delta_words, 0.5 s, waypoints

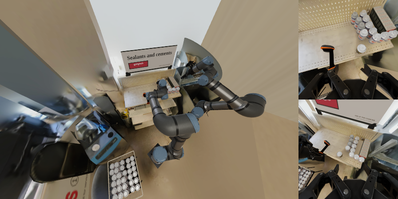R 407 645 798, -32 87 38, 77 0 63, 87. L 130 852 722, -1 93 37, 100 1 1, 88. Camera 1072, 0 81 58, 100 0 0

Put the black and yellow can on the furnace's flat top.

L right 83 down 74 away 105 tipnear 2 cw 9
